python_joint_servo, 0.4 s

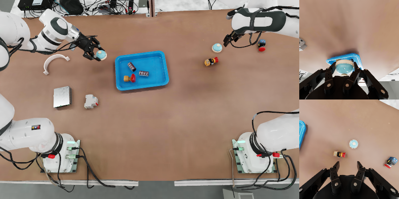R joints 7 6 0 -128 5 139 -25, 559 -447 176, 9 7 -99, 48 -88 -2, 67. L joints 9 20 -19 -120 -40 128 -57, 534 325 129, -13 -58 -80, 98 -22 0, 67. Camera -144 -28 1029, 38 5 -92, 0 -100 -6
right.servo_j([0.114, 0.097, -0.004, -2.226, 0.093, 2.420, -0.435])
right.gripper.move(0.067)
left.servo_j([0.160, 0.352, -0.329, -2.097, -0.694, 2.237, -0.999])
left.gripper.move(0.067)

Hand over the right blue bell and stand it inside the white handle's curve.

right.servo_j([0.079, 0.161, -0.062, -2.147, 0.046, 2.373, -0.319])
left.servo_j([0.234, 0.303, -0.282, -2.125, -0.665, 2.146, -0.903])
left.gripper.move(0.026)
